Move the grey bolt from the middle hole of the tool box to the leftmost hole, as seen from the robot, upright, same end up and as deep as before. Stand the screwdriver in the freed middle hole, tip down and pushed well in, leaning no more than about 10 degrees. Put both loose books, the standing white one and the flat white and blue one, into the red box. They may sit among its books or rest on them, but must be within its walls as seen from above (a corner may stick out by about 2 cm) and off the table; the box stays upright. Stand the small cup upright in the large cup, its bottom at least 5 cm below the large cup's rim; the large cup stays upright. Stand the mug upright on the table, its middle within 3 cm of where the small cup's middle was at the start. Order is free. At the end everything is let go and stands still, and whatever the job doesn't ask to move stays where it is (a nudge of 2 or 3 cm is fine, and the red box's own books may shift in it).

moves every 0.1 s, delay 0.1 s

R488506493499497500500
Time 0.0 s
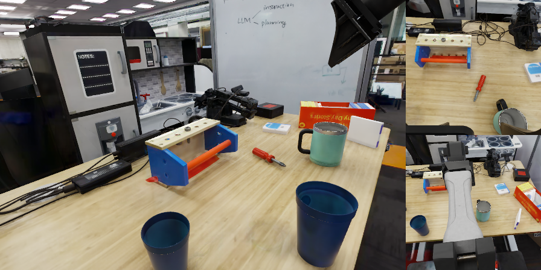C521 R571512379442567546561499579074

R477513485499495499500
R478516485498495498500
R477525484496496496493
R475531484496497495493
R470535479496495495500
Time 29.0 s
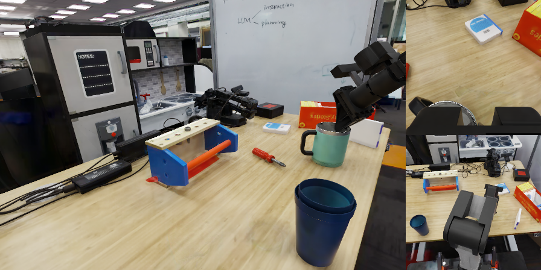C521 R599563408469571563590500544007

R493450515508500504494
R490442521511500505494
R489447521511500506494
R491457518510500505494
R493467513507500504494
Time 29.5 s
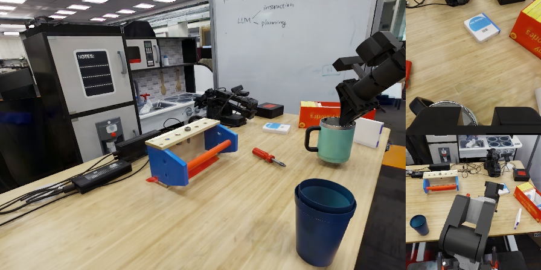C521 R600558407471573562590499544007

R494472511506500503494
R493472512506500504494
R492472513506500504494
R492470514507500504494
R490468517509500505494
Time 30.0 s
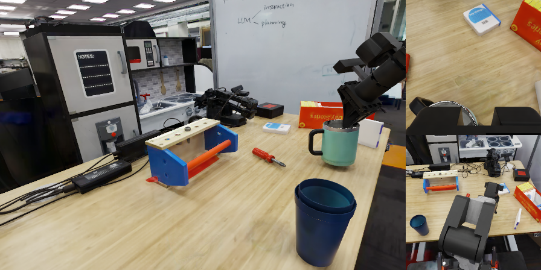C521 R602560404473577558590499543007

R489467519510500506494
R489467519510500506494
R489467518510500506494
R489467518509500506494
R490470517509500505494
R492479512506500504494
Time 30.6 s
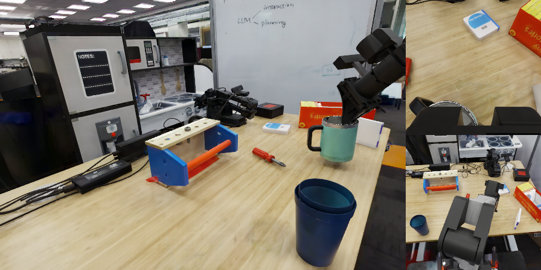C521 R601556406472574561590499543007

R496492504502500502494
hold
R499502498
R500502498
R500502498
R500502499
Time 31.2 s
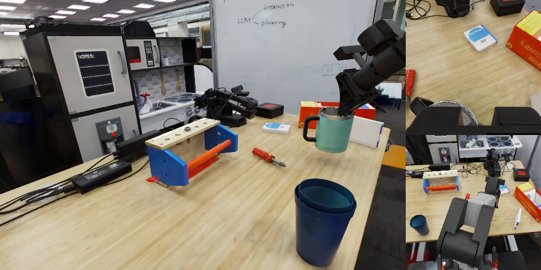C521 R599552409470571564590499543007

R500502499
R500502499
R500502499
R500502499
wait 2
R488501491500496500494
R475501482500493500494
R474502480499493500494
R474502478499493500494
R475502478500494500494
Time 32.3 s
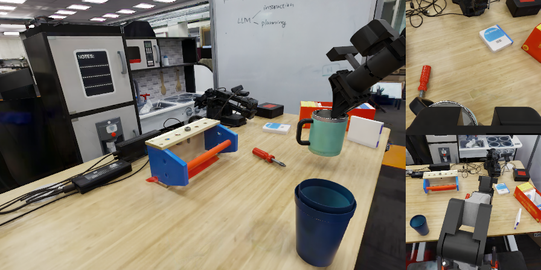C521 R591552404464571561586500551007

R471501475500493500494
R479501480500495500494
R479501481500495500494
R477501480500495499494
R471502476500493499494
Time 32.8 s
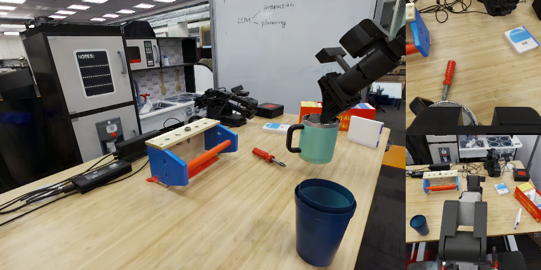C521 R579552395457571556580500561007

R477501483500495499494
R476501486501496499494
R473502486501495499494
R467503481500493499494
R474503486500495499494
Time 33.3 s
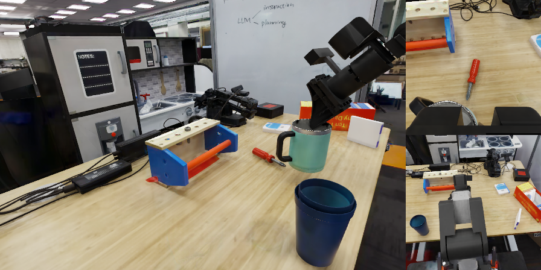C521 R568552386452571551573500569007

R474502487500495500494
R472502485501495499494
R466503481500493499494
R473502485500495499494
R474503486500495499494
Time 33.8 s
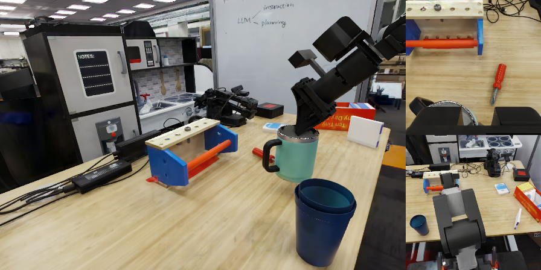C521 R554552376445572544563500578007

R472504484500495499494
R466504480500493499494
R473504484500494499494
R474503485500494499494
R471504484500494499494
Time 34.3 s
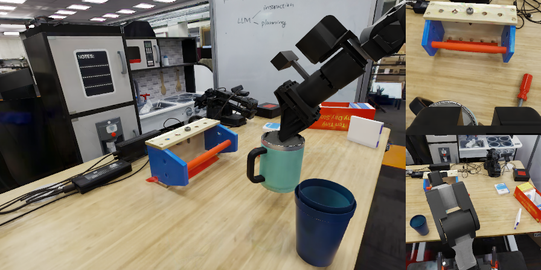C521 R542552368441572538555501584007

R465505479500492499494
R473505483500494499494
R474505484500494499494
R471505483500493499494
R465505479500491499494
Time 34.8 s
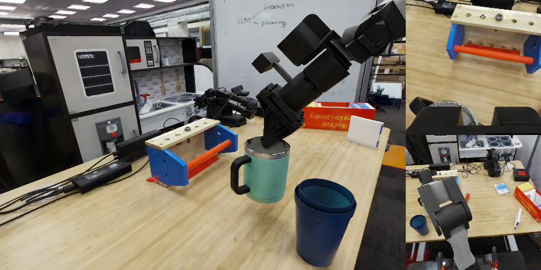C521 R530552360437572531545501589007

R472505482500492499494
R472506482500492499494
R470506481500491498494
R465507477500489498494
R472506480500490499494
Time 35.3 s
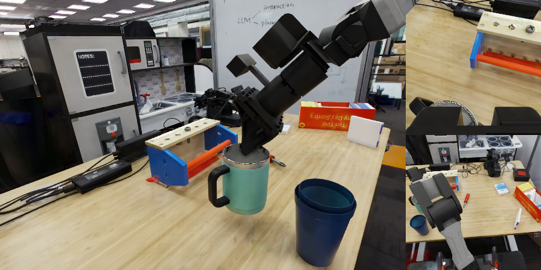C521 R517552352435572525537501593007

R472506479500490499494
R470506479501490499494
R464507476501488499494
R472507479501489499494
R472508479500489499494
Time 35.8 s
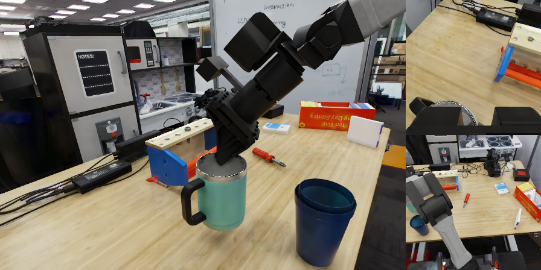C521 R504552343432572517526501597007

R470508479500489498494
R464508477500488499494
R472508480500489499494
R474511479500489499494
R476513481501490499494
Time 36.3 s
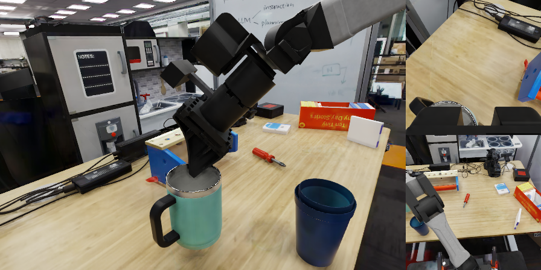C521 R491553335431572509515502599007

R475515483501490499494
R480516484501491498494
R486514489500493499494
R491516494501494499494
R495517497501496499494
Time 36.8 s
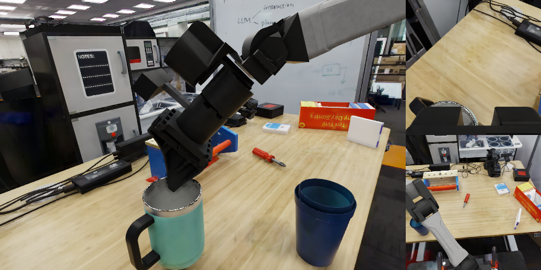C521 R483555329431572504507502600007

R496519498501496499494
R496519498500496499494
R497520497500496499494
R497520497500496499494
R497521497501497499494
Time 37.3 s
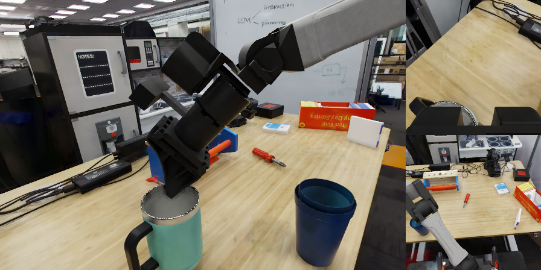C521 R482558329431572503506502600007

R499521498501497499494
R500519498501497498494
R502518499501497497494
R503519499501497497494
R503518499501497497494
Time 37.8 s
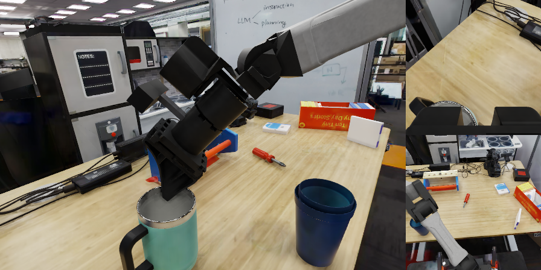C521 R481559328430571502505502600007

R503518499501497497494
R503517499500498497494
R503513499
R502506499
R502502500
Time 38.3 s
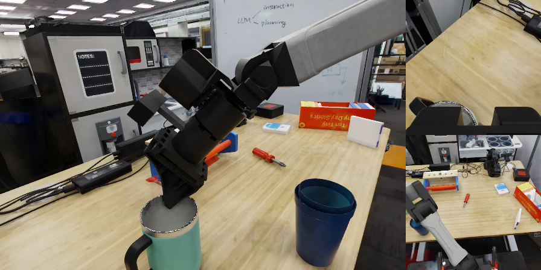C521 R481563328431573501503501600007

hold
R502501501
hold
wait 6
R501499501500500500520
R501499500500500500520
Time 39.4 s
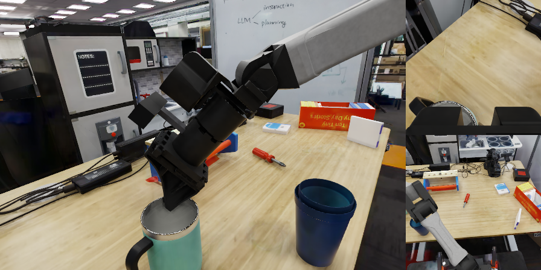C521 R482564328432573501503502600007

R501499500500500500517
R500497501
R499496501
R499496501
R499496500
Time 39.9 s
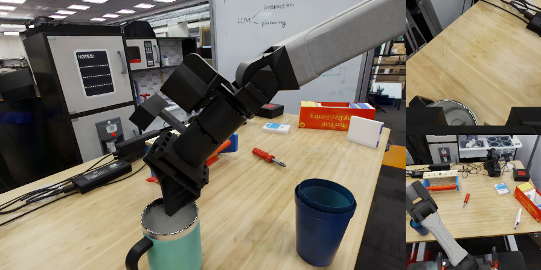C521 R482565328432573500503502600026

R499496500
R491479501501500505500
R483461501501500510500
R483449501501500510500
R484439502501500510500
R493449516501503509500
R501463530502506509500
R504480527502505506500
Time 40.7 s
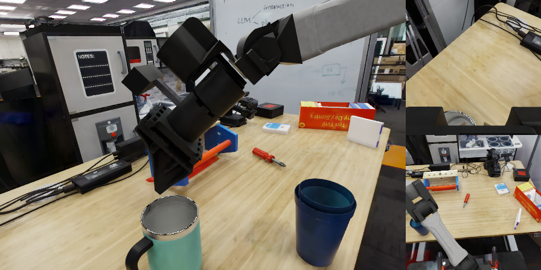C521 R479553328427569500502502600026

R512496536502507502505
R515504540502508501505
R518505544502509501500
R513500534502507501500
R512494535503507502500
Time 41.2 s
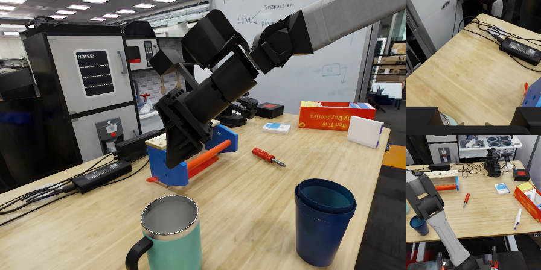C521 R482549340423563506510502599030

R512492537503507504500
R515493542503508504500
R513496535503507502500
R514498536503507501505
R514498537503507502505
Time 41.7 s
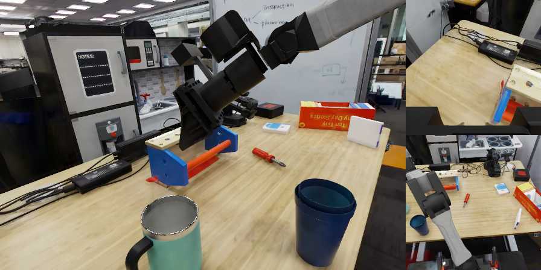C521 R488546355421559515520502598031

R516498541503508503500
R513498534503506502500
R514497535503507501500
R514497535503507502500
R516496540504508503500
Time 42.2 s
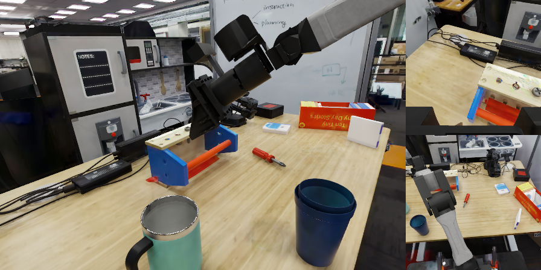C521 R492546367420556523528502596035

R514498533503506502500
R515498535503506501505
R514498533503506501505
R514498532503506502500
R513497531503506502500
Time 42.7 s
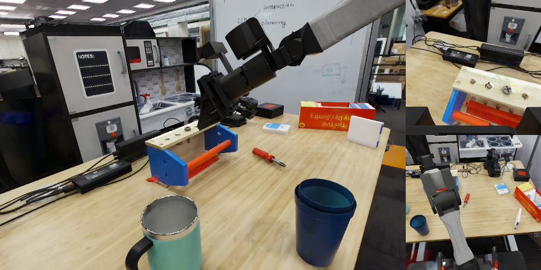C521 R497545380420552531536501593040

R510498522502504501500
R508499517502503500500
R507499515502502500500
R507499515502503500500
R507499515502503501500
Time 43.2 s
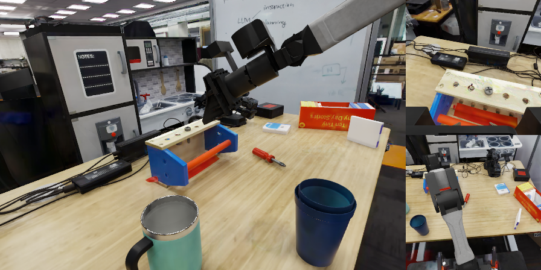C521 R500544388421550535541501591040

R507499514502502500500
R507499513502502500500
R506499513
R506499512502502500500
R505499509
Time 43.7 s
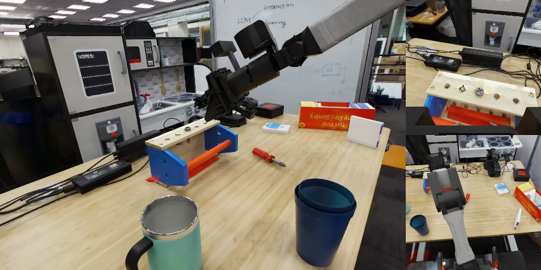C521 R502544392421549538544501590040

R504499507
R503499505
R503499505
R503499505
R503499505
R503499504
R502500503
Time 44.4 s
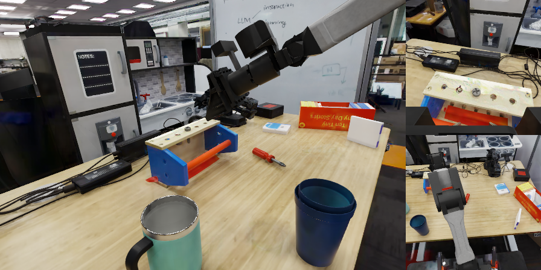C521 R502544393422549539544500590040

hold
hold
hold
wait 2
R488505506501500504500
R476511512503500507500
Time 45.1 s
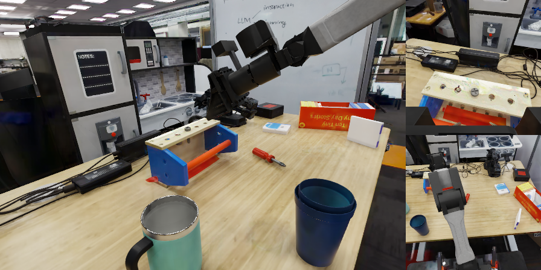C521 R503544394422548539544499590040

R468520516503500508500
R467535516502500504500
R472539514501500502500
R475530512501500503500
R480519510
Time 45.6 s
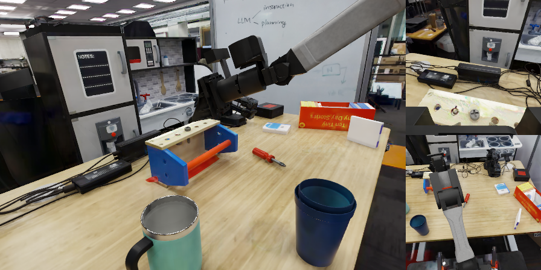C521 R492546399416535542544499590040

R483517508
R485519507
R487523507500500500500
R488526506
R489526505
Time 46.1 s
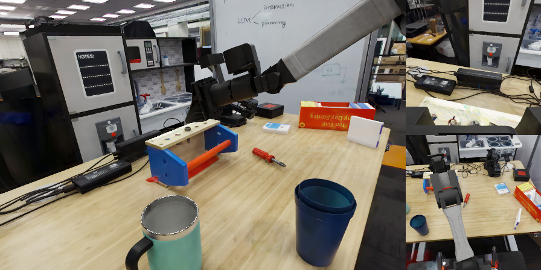C521 R488548402415531542544499590040

R489524505499500500500
R489522505
R491522505
R493520504
R494518503
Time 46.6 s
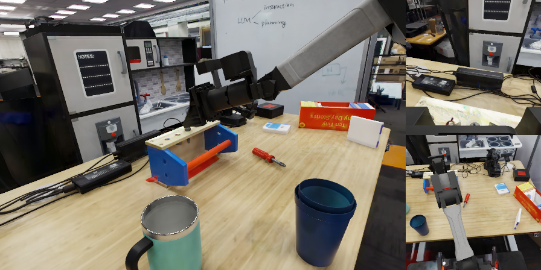C521 R486551402415531543544499590040

R494517503
R493516502
R494516502
R496516501
R498512500
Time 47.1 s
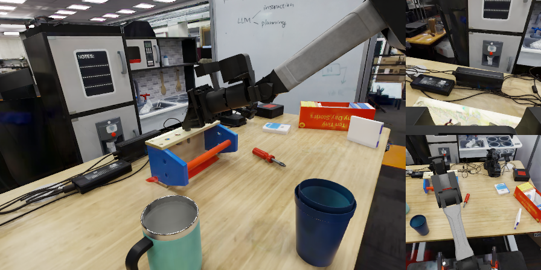C521 R485553403415531543544499590040

R499505500
R500503500
R500502500
R500503500
R500502500
R501503500
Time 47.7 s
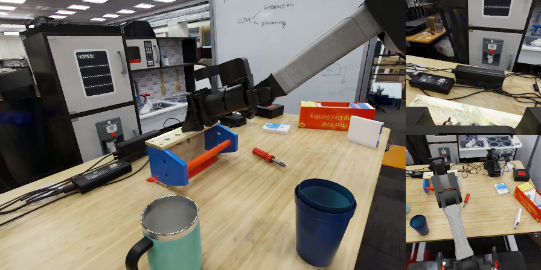C521 R484554403415531543544499590040

R501502500
R501502500
R501502499
R501502499
R501502500
R500502499500500500460
R501502500500500500460
R501502499500500499474
R501502499500500499485
R501502499500500499485
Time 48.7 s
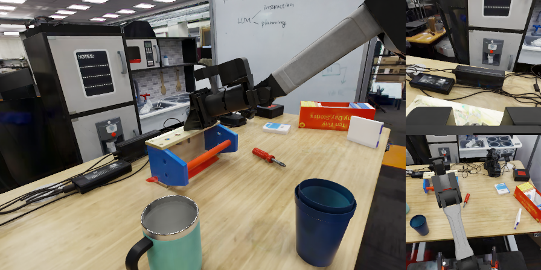C521 R484554404415531542544500590016

R501502499500500499485
R500498499501500500490
R500494500
R499487500502500502490
R499479500502500503490
R499471500503500504490
R498462500503500506490
R498456500504500507490
R499450500504500507490
R499450500504500507490
R498451500504500507490
R498453500504500507490
R499456500504500507490
R499457500504500507490
R499457500504500507490
